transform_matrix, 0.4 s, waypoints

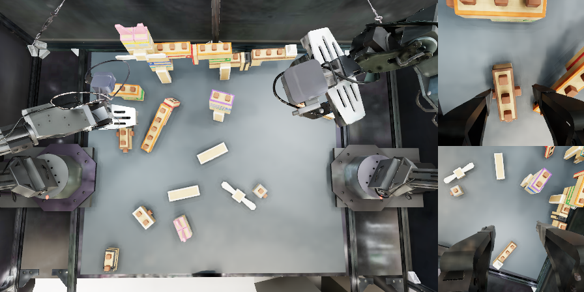R 145 -150 373, -7 39 -92, 92 39 9, 48. L 161 275 77, 22 -1 -98, 1 -100 2, 48. Camera 0 0 850, 11 -2 -99, 0 -100 2
right matrix: -0.396 0.915 -0.074 0.145 0.835 0.392 0.386 -0.150 0.382 0.091 -0.920 0.373; gripper: 0.048
left matrix: 0.975 0.012 0.220 0.161 0.015 -1.000 -0.015 0.275 0.220 0.018 -0.975 0.077; gripper: 0.048

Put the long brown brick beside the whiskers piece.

right matrix: -0.397 0.915 -0.073 0.145 0.834 0.393 0.387 -0.150 0.383 0.093 -0.919 0.374; gripper: 0.049
left matrix: 0.982 0.044 0.182 0.159 0.044 -0.999 0.004 0.283 0.182 0.004 -0.983 0.063; gripper: 0.050
